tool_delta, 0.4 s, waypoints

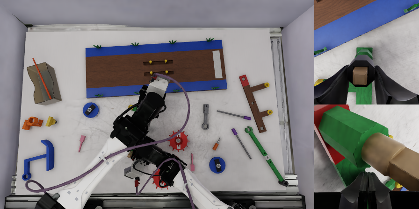R -74 813 -24, -65 73 23, -62 -68 38, 2. L -10 737 118, 24 72 65, 94 1 -35, 26. Camera 841, 1 99 13, 100 -1 0

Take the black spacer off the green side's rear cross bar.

R500496501501500500501 L512500487500501499498
